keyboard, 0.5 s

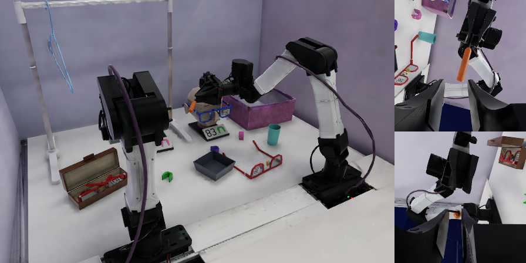R 4 383 924, -95 -1 -31, -4 100 8, 13. L -96 397 817, 53 17 83, -9 -96 25, 31. Camera 610, 0 49 87, 100 -1 0

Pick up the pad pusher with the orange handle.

R> d2 s1 x13 L> d20 r3 w18 i6 e4
